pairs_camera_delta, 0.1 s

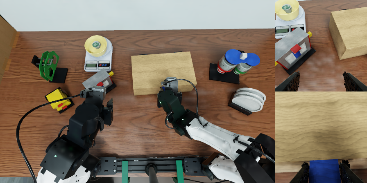R 130 -11 747, -4 -57 82, 100 -7 0, 30. L -122 30 589, 14 -56 82, 99 14 -8, 47. Camera 799, -3 -35 -94

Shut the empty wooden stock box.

R: position x=+0 y=+6 z=+4 rotation rx=-1.3 ry=+0.1 rz=-0.7 grip=+21 | L: position x=+0 y=+0 z=+0 rotation rx=-0.1 ry=+0.0 rz=-0.1 grip=-1
